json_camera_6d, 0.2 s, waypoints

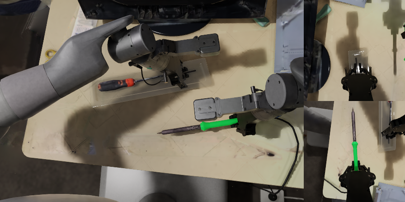R 202 48 774, -15 26 95, -13 -96 24, 14. L 85 -76 859, 51 14 85, 13 96 -24, 11. Camera 844, -19 -21 -96
{"right": {"position": [0.202, 0.048, 0.774], "rotation": [-0.979, 0.086, -0.183, -0.130, -0.961, 0.244], "gripper": 0.014}, "left": {"position": [0.085, -0.076, 0.859], "rotation": [0.852, -0.235, -0.468, 0.132, 0.961, -0.242], "gripper": 0.011}}

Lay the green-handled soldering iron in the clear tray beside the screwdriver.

{"right": {"position": [0.161, 0.018, 0.779], "rotation": [-0.979, 0.090, -0.182, -0.133, -0.961, 0.243], "gripper": 0.000}, "left": {"position": [-0.024, -0.046, 0.807], "rotation": [0.802, -0.336, -0.493, 0.241, 0.938, -0.248], "gripper": 0.041}}
